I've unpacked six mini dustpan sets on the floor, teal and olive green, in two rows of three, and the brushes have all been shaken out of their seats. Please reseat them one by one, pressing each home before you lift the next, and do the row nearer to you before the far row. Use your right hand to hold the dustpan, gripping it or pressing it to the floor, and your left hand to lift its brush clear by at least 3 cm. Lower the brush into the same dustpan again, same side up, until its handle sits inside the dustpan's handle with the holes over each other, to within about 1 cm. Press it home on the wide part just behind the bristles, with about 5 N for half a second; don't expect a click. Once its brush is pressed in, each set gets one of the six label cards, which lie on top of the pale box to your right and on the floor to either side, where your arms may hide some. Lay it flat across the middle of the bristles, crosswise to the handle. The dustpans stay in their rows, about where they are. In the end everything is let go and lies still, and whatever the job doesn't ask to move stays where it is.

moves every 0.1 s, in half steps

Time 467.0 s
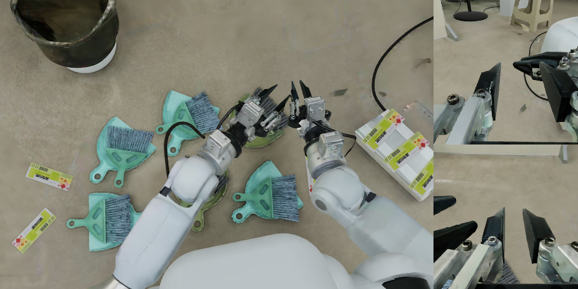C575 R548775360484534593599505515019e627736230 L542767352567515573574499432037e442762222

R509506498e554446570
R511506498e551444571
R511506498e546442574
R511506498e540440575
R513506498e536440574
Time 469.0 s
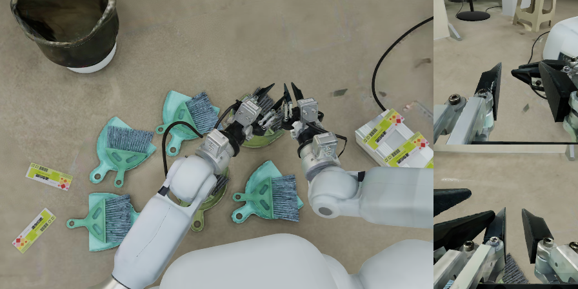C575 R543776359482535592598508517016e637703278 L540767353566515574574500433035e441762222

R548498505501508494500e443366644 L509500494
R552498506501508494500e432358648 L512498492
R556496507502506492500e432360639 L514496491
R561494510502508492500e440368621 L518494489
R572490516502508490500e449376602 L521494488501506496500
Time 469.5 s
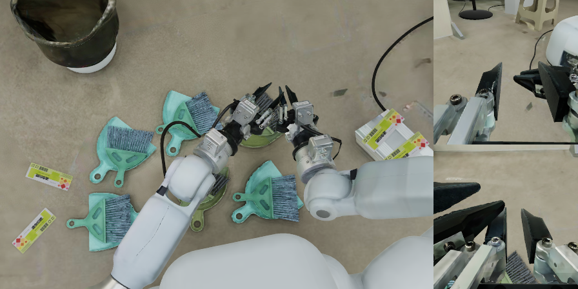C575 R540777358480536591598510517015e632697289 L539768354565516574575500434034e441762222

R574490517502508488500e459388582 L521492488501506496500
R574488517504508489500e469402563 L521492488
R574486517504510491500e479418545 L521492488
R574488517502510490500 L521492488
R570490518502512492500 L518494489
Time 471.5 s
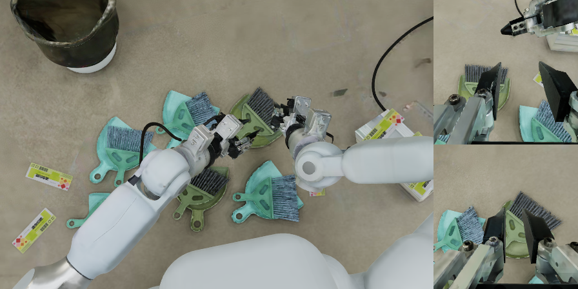C575 R540804354486575564594531484017e626695298 L526790335565559548563494423036e416749236

R579604501445550497500 L468622433476536548500e395348683
R577608491445550489500 L485626434481542545500e466380662
R580608485444550483500 L491622441486544542500
R576606478445550477500 L506624438485548536500
R582606477447552471500e432556525 L512624439486552530500
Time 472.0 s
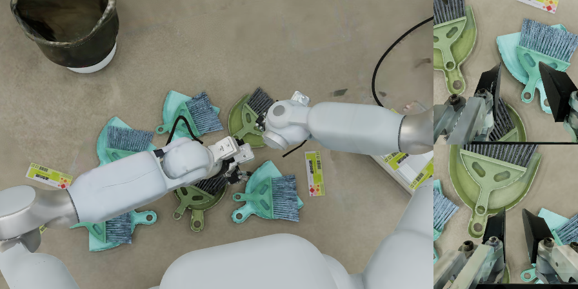C575 R535832343499599516580510440017e611709305 L526822315551585511529495404036e411726272

R579600473450548466500e422570515 L511622445489550526500e591470597
R580596469452548462500 L512618449489550522500e605476586
R576564486466534465500 L503588466493540515500
R580534506480524469500 L497560483496524509500
R584504527493514474500e484496511 L497530495499510506500
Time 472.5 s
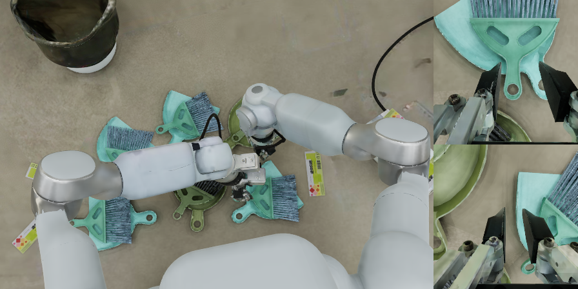C575 R533853331509597479561478424017e592730303 L528844304539591488496489401036e430723287

R582486537500506478500 L504508501
R580476540504504478500 L502500502
R576474539506502479500
R574474539504502478500
R576476539504502478500
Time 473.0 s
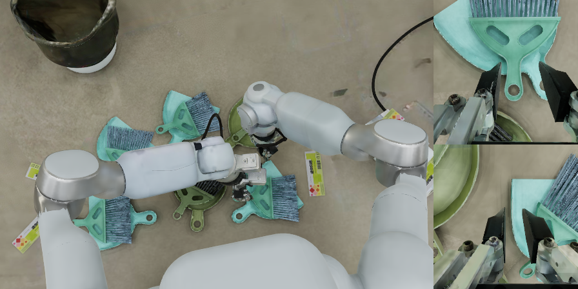C575 R537853333513597478558475423017e591731303 L528845304538592488496489401036e431723287

R560482534505500485500
R541490518502498490500
R523494507501498494500
R511496504
R508498502
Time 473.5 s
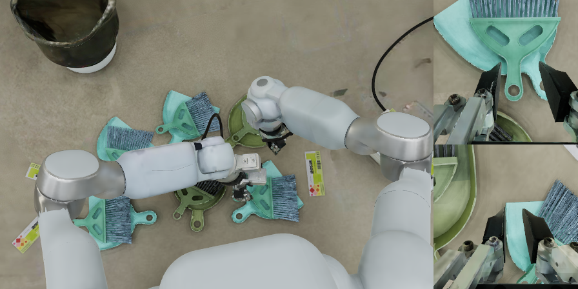C575 R543851336518596480557473423017e592728305 L528845304538592488496489401036e431723287

R506500501
hold
hold
hold
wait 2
R480498490498496500500 L494500499
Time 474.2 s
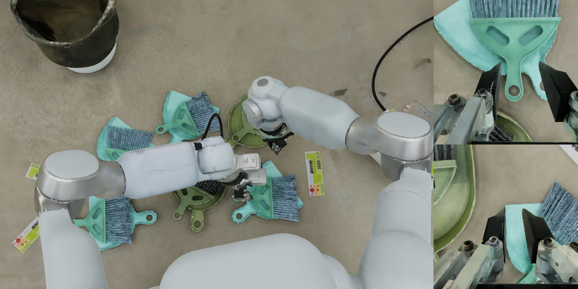C575 R543851335518596480557473423017e592728305 L528845304538592488496489401036e431723287

R461496480498494502500 L488500498500500502500
R446500475499492504500 L484502497499500504500
R450504474498492502500e478536477 L482502497
R469504482e486534477 L489502496
R481506484 L493502496e503492507
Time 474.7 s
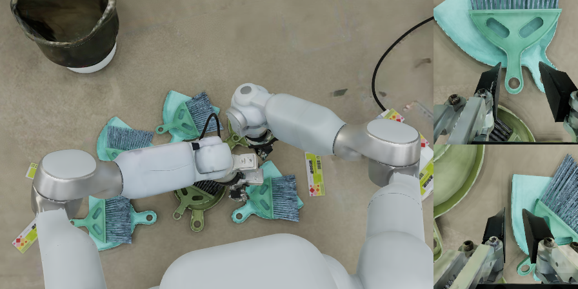C575 R534851331518596479562473426017e588732303 L526845304537592488496489401036e430722287

R501502496 Le505492507
hold
hold
hold
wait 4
R502510498 L502512498
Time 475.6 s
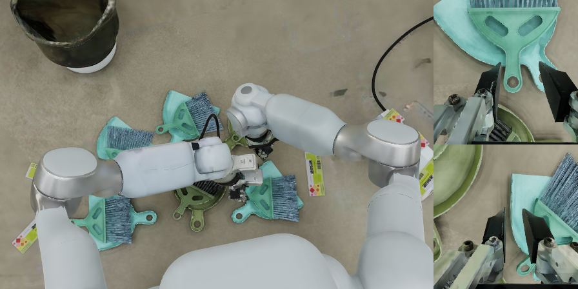C575 R534851331518596479562472426017e587733302 L526845304537592488496489401036e431722288

R503520496 L504522499500500502500
R505538493e491532474 L507544497
R506548489e486540467 L507562495
R504548480 L504562493
R504538489500504502500 L502552492
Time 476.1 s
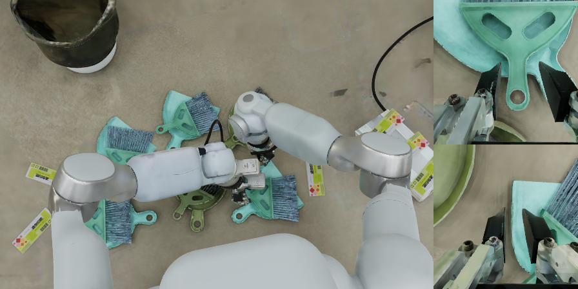C575 R536861329518596479561473426017e585739298 L528856303536592488496489401036e437727287

R503522496 L503534496
R503514495e493518482 L501520496
R498506498e493514486 L498510500
R493504493 L498504498
R494500499500500500483 L498502498500500500464
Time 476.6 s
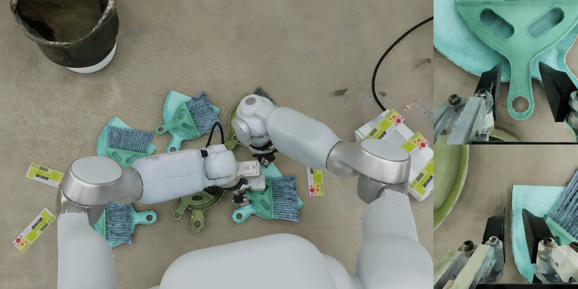C575 R536863328518596479561473425013e585741295 L528860303536592488496489401030e440729286

R496500501500500500483 L498502498500500500464
R496500499500500500491 L498502498500500500476
L498502498500500500477
L498502498500500500477
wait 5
L500492498
L500484498502500500490
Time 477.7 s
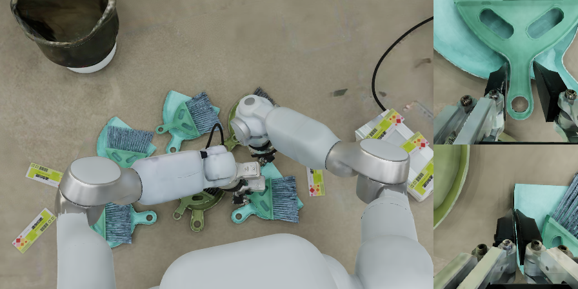C575 R536863328518596479561473425003e584741295 L528860302536593488496489401024e438730285

L502468498509494498490
L504454501513488496490
L505450483513470496490
L509452473513456494490
L512458451509448494490
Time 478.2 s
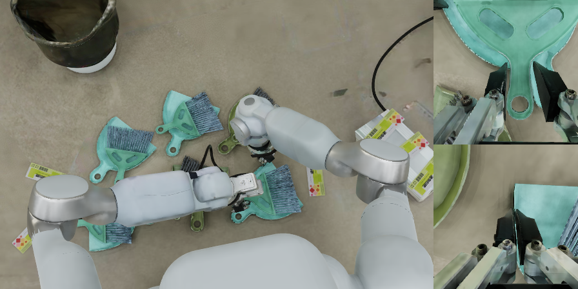C575 R536863328518596479561473425003e584741295 L526851301536593510523502403024e425733276

L516462450507442493490
L519470457505454493490
L514478468503468496490e497524465
L509500487500482500490e509502504
L508516502
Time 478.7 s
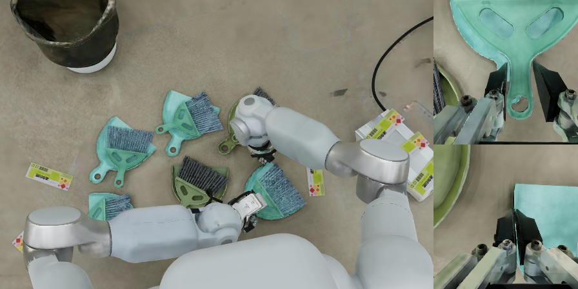C575 R536863328518596479561473425003e584741295 L528848293533591524552504415024e422741264

L499534514499500504490
L495544517496500507490e532492535
L497534516e530484543
L496522520
L495510515
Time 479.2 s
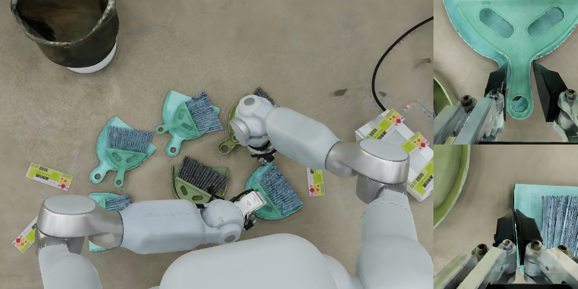C575 R536863328518596479561473425003e584741295 L527856294530593522552504415024e427740270

L500502508e507494514
L502496509e508494512
L502496511
L502496511
L502496509
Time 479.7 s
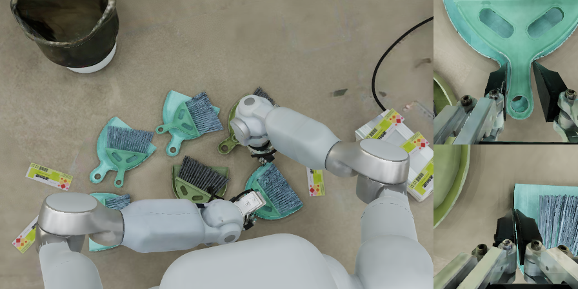C575 R536863328518596479561473425003e584741295 L528856294530593522552504415024e428739271

L503496507
L501498504
hold
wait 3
L498504502497500504490
L498508502495500505490
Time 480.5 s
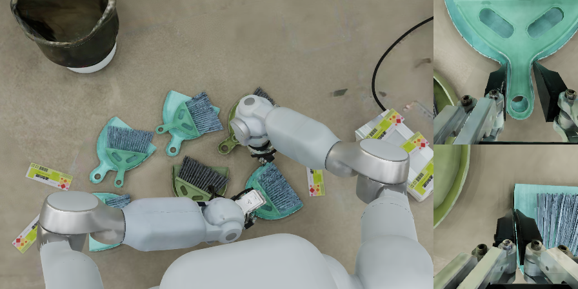C575 R536863328518596479561473425003e584741295 L528856295528593521552504414024e429739272

L497512504495498505506
L494516501495498505500e522482533
L496514499e521476537
L493510507
L493508503500502502514
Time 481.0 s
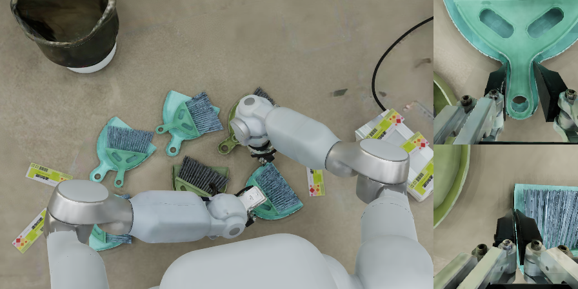C575 R536863328518596479561473425003e584741295 L527859295526595519552503415026e433737277

hold
L500500500500500500496
L498500498500500500490
L498502498500500500492
hold
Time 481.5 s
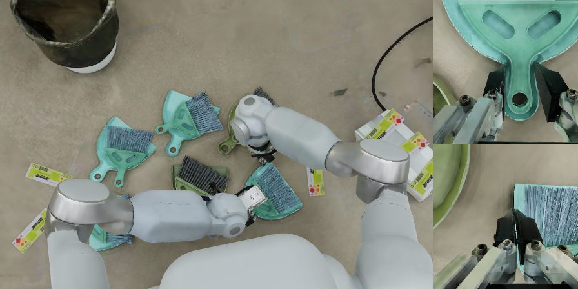C575 R536863328518596479561473425003e584741295 L527859296526595519552503415025e433737277

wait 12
L504496503
L509492506
L529492520505500497475
L549494532511500496475e539498518
L548502534513498494486e540504512
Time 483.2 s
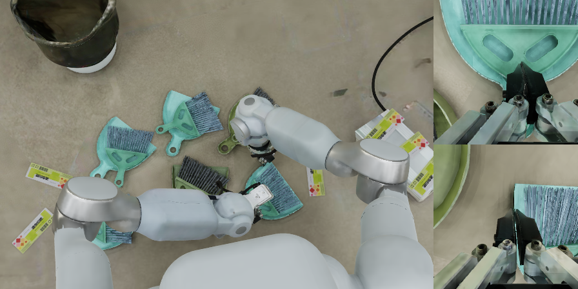C575 R536863328518596479561473425003e584741295 L534858299528593523553505415000e437737278

L541510530514500493500
L519514518509500496500
L510512502
L506506501
L504500503
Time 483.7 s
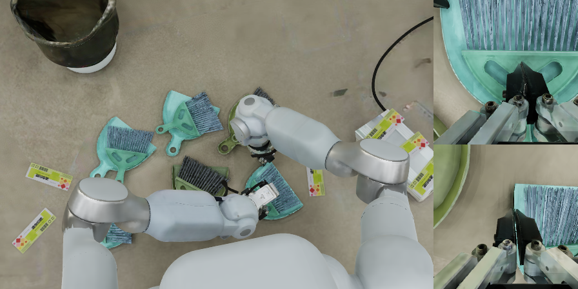C575 R536863328518596479561473425003e584741295 L537861303530591528553509416000e441738278

hold
L504498499
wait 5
L500502500
L498504500
L498506498
L498508498
L498506498
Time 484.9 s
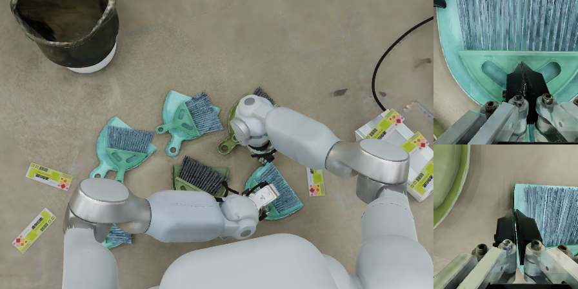C575 R536863328518596479561473425003e584741295 L538861302530591528553509416000e441739278

L496506499
L496506499
L496508499
L494508499e496510489
L500500500
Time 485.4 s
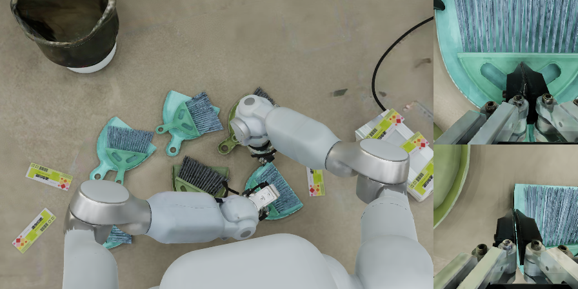C575 R536863328518596479561473425003e584741295 L538862303531591529553509415000e441740277

L500500500500500500500
hold
hold
L498504500
L496504499
L496504499
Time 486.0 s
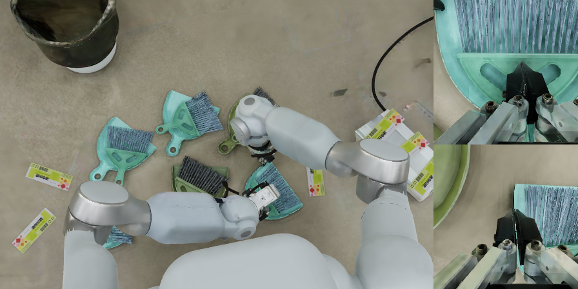C575 R536863328518596479561473425003e584741295 L538862303531590529552509415000e440740277

L498504500
L498504500
L496502499
L496502499
L498502500
L498502500
L496502499
L496502499
L498502500
L498502500
L498502500
R500500500500500500514 L496490499
R500500500500500500511 L496478499
R497490504500500500507 L480448500496496499536
R495480505 L467422502494492499536
R502454509501492504540 L435420501492486498528
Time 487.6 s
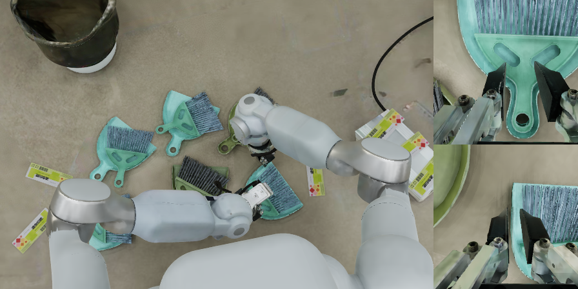C575 R536861328518596479562473426018e587739295 L531852301529592526556506418030e431735277

R513434509503484507540 L415426496486482497509
R540430502508466512532e598464487 L389452494484476499500
R557434491511450518514e622452473 L384468498484474499500e411440486
R578458479513442519505 L378484490484474501500e419438486
R584478476515436517500 L372486497485474503500
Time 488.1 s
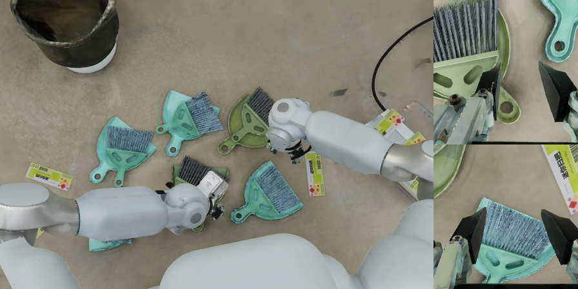C575 R552847329510599495588489454056e612728291 L500845297524596517574494433035e408723272

R586502466516434513500 L377490492485474503500
R588516466516436509500 L383490495485476503500
R578544465513444507500 L417492498489482502500e462454488
R571566469511452504500 L446492506496488501500e478460506
R552564476508470502500 L476494506
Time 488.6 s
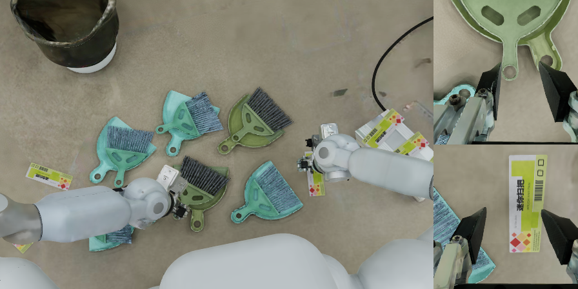C575 R571855323500599513600500504056e629718281 L478844295519598510584489447035e396713266

R540552481502484498500 L491496506
R515526495502492498500e494500509 L503496505
R505508497e496498509 L505496507e505488515
R495500503 L505496507e505488515
R495498503 L503496505
